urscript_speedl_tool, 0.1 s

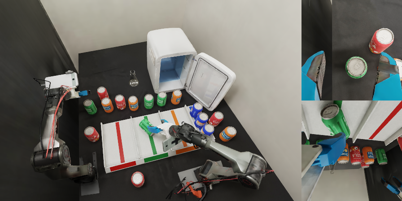R 45 850 395, -41 81 42, -84 -14 -53, 81. L -418 756 558, -14 79 60, 98 3 20, 74. Camera 971, 1 83 56, 100 -2 0

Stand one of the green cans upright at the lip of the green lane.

speedl(in_tool([0.026, 0.009, 0.024, -0.07, -0.04, -0.21]), a=5) # right
rq_move(27) # right
speedl(in_tool([0.000, 0.000, 0.000, 0.00, 0.00, 0.00]), a=5) # left
rq_move(48) # left
